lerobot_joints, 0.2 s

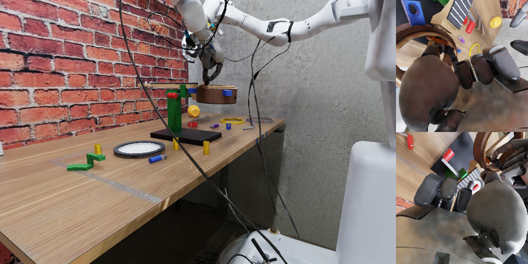R joints 18 -32 -54 -80 -2 -12 78, 570 -29 339, -50 5 -86, -83 -33 46, 23, tips -63 -146 228, -60 -176 227, -30 -140 134, -6 -137 139, 10 -146 127. L joints -15 54 65 -105 66 -60 9, 486 27 249, 50 -6 -86, -1 -100 7, 10, tips -54 160 214, -54 180 216, -28 153 120, -7 157 116, 12 161 110. Camera 28 820 242, 52 -83 -22, -85 -53 0
{"right_j1.pos": 17.7, "right_j2.pos": -31.9, "right_j3.pos": -54.2, "right_j4.pos": -79.8, "right_j5.pos": -2.1, "right_j6.pos": -12.2, "right_j7.pos": 78.2, "right_grip.pos": 25, "right_thumb_x.pos": -63.3, "right_thumb_y.pos": -146.1, "right_thumb_z.pos": 227.8, "right_index_x.pos": -59.7, "right_index_y.pos": -176.3, "right_index_z.pos": 226.6, "right_middle_x.pos": -29.6, "right_middle_y.pos": -139.8, "right_middle_z.pos": 134.4, "right_ring_x.pos": -6.0, "right_ring_y.pos": -137.0, "right_ring_z.pos": 139.4, "right_little_x.pos": 9.6, "right_little_y.pos": -146.5, "right_little_z.pos": 127.1, "left_j1.pos": -15.1, "left_j2.pos": 53.6, "left_j3.pos": 65.0, "left_j4.pos": -104.7, "left_j5.pos": 65.9, "left_j6.pos": -59.6, "left_j7.pos": 8.6, "left_grip.pos": 11, "left_thumb_x.pos": -54.2, "left_thumb_y.pos": 160.3, "left_thumb_z.pos": 214.3, "left_index_x.pos": -54.1, "left_index_y.pos": 179.9, "left_index_z.pos": 215.6, "left_middle_x.pos": -28.0, "left_middle_y.pos": 153.3, "left_middle_z.pos": 119.7, "left_ring_x.pos": -7.5, "left_ring_y.pos": 157.1, "left_ring_z.pos": 116.3, "left_little_x.pos": 11.9, "left_little_y.pos": 161.2, "left_little_z.pos": 110.0}

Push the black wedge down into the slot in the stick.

{"right_j1.pos": 17.7, "right_j2.pos": -31.9, "right_j3.pos": -54.2, "right_j4.pos": -79.8, "right_j5.pos": -2.1, "right_j6.pos": -12.2, "right_j7.pos": 78.2, "right_grip.pos": 27, "right_thumb_x.pos": -62.8, "right_thumb_y.pos": -147.0, "right_thumb_z.pos": 227.5, "right_index_x.pos": -59.7, "right_index_y.pos": -176.1, "right_index_z.pos": 226.5, "right_middle_x.pos": -29.6, "right_middle_y.pos": -139.8, "right_middle_z.pos": 134.2, "right_ring_x.pos": -6.0, "right_ring_y.pos": -137.0, "right_ring_z.pos": 139.4, "right_little_x.pos": 9.6, "right_little_y.pos": -146.5, "right_little_z.pos": 127.1, "left_j1.pos": -15.0, "left_j2.pos": 53.8, "left_j3.pos": 64.8, "left_j4.pos": -105.0, "left_j5.pos": 66.1, "left_j6.pos": -59.4, "left_j7.pos": 9.0, "left_grip.pos": 0, "left_thumb_x.pos": -54.4, "left_thumb_y.pos": 160.0, "left_thumb_z.pos": 214.4, "left_index_x.pos": -54.0, "left_index_y.pos": 179.7, "left_index_z.pos": 215.6, "left_middle_x.pos": -28.0, "left_middle_y.pos": 153.3, "left_middle_z.pos": 119.7, "left_ring_x.pos": -7.5, "left_ring_y.pos": 157.0, "left_ring_z.pos": 116.3, "left_little_x.pos": 11.9, "left_little_y.pos": 161.2, "left_little_z.pos": 110.0}
